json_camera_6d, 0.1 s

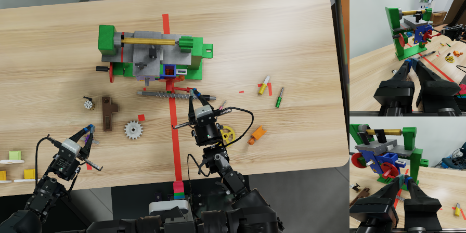R 51 -71 1278, -30 -92 25, 95 -30 4, 0. L -223 30 1245, 49 -80 33, 86 51 -4, 0. Camera 1470, 0 -8 -100
{"right": {"position": [0.051, -0.071, 1.278], "rotation": [-0.037, -0.247, -0.968, 0.952, -0.302, 0.041], "gripper": 0.000}, "left": {"position": [-0.223, 0.030, 1.245], "rotation": [0.138, -0.303, -0.943, 0.859, 0.511, -0.039], "gripper": 0.000}}

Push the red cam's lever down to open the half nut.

{"right": {"position": [0.054, -0.069, 1.287], "rotation": [-0.045, -0.259, -0.965, 0.954, -0.298, 0.035], "gripper": 0.000}, "left": {"position": [-0.223, 0.030, 1.245], "rotation": [0.137, -0.303, -0.943, 0.859, 0.510, -0.039], "gripper": 0.000}}
